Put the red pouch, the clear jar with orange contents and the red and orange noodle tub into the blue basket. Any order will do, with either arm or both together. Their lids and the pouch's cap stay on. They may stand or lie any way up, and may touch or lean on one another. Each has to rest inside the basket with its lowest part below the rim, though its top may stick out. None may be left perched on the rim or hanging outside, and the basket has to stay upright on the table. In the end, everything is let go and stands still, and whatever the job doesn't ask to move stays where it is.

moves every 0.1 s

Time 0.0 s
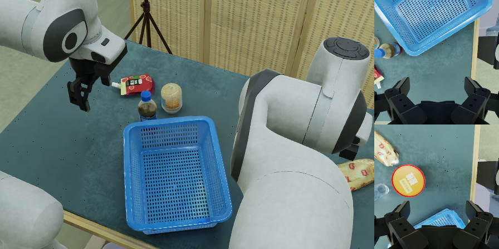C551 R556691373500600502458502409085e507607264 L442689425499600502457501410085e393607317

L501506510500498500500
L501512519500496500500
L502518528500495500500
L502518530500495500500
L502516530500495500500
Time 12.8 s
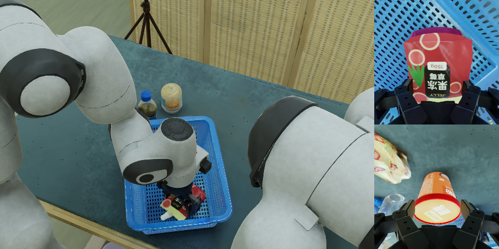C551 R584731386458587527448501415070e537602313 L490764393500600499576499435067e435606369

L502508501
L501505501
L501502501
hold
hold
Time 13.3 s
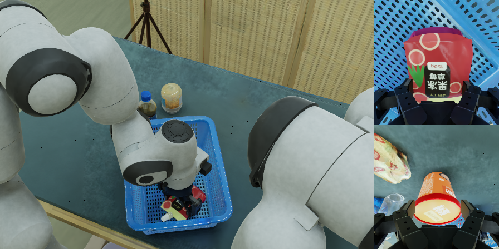C551 R584731386458587527448501415070e537602313 L491765393500600499576499435067e437607370

L501500500500499500518
L501500500500499500518
L500500500500500500518
L500500500500500500512
L500487500
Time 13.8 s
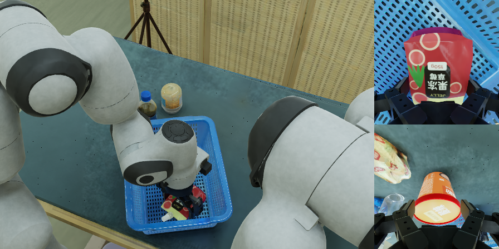C551 R584731386458587527448501415070e537602313 L491765393500600499576499435085e436607369

L500474500
L503454501
L506446501
L515452502499501500485
L519462504499502500485
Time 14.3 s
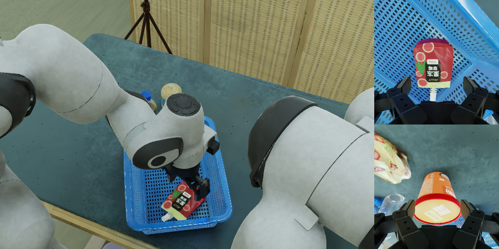C551 R584731386458587527448501415070e537602313 L496743394501600500576499435076e422600354

L518479504500508497489
L514486503500514495500
L512491501501516493500
L515490504501517493500
L519491504501518492500
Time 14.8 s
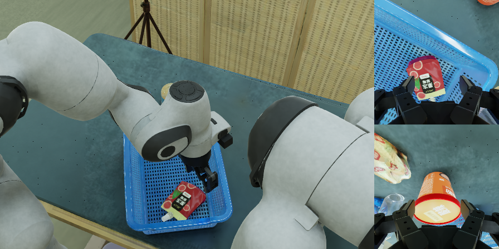C551 R584731386458587527448501415070e537602313 L505736397511599501555494416070e421600352

L520492504500517492500
L522495505500517492500
L523497505500518493500
L525497506501518493500
L526498506501517492500
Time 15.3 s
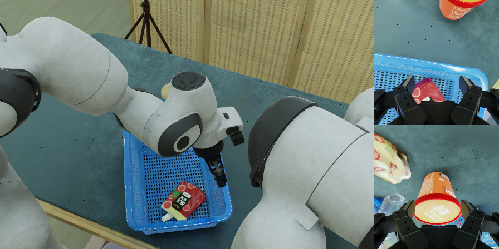C551 R584731386458587527448501415070e537602313 L517733400524597496523491403070e425601356

L527499506501517492500
L527500507500518492500
L528499507500518493500
L527499507500517493500
L527498506500517493500
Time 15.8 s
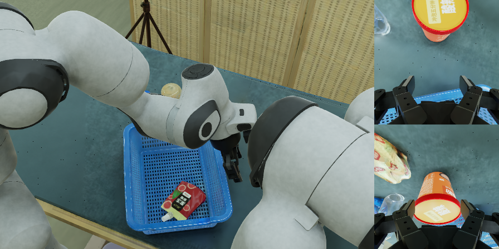C551 R584731386458587527448501415070e537602313 L531732403534594489489492401070e432604363

L527499506500518492500
L527499506500518492500
L525499506500515493500
L517499503500510495500
L513498502500508496500
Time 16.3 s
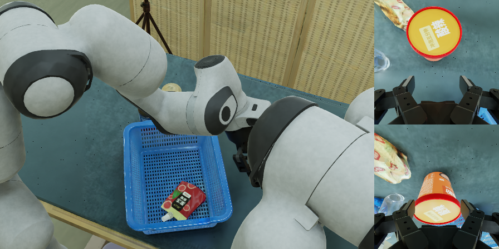C551 R584731386458587527448501415070e537602313 L543732406540590480463496407070e438608370

L511498501500508496500
L512498502500508496500
L510500502500506497500
L508500501500505498500
L508499501499505498500
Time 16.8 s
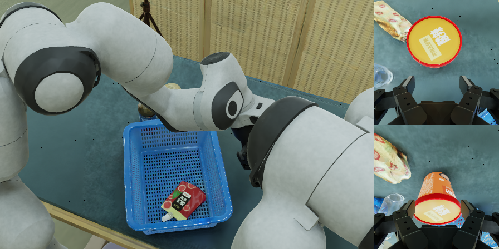C551 R584731386458587527448501415070e537602313 L548732407541588476452499412070e441610373

L507498501499505498500
L507499502500505498500
L506499500500503498500
L503499499
hold
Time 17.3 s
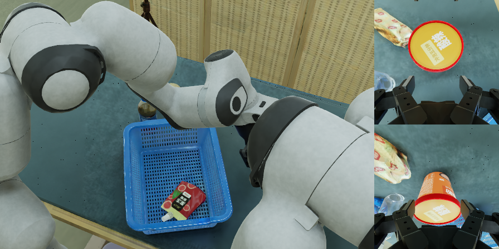C551 R584731386458587527448501415070e537602313 L550732407542587474447500415070e442611375

hold
hold
hold
hold
hold
